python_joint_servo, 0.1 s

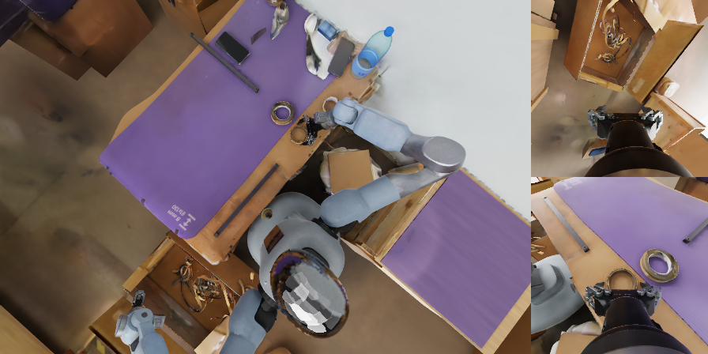R joints -8 -24 -48 111 52 -12 -45, 300 -431 638, 32 38 -87, 77 -64 0, 103. L joints 52 43 7 -115 39 -22 35, 340 632 742, 28 50 -82, -48 81 33, 103. Camera 229 -94 1739, 5 -6 -100, -75 -66 0
right.servo_j([-0.143, -0.424, -0.837, 1.941, 0.902, -0.214, -0.786])
right.gripper.move(0.103)
left.servo_j([0.911, 0.750, 0.126, -2.010, 0.685, -0.386, 0.609])
left.gripper.move(0.103)

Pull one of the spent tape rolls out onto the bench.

right.servo_j([-0.145, -0.421, -0.846, 1.943, 0.901, -0.210, -0.777])
right.gripper.move(0.098)
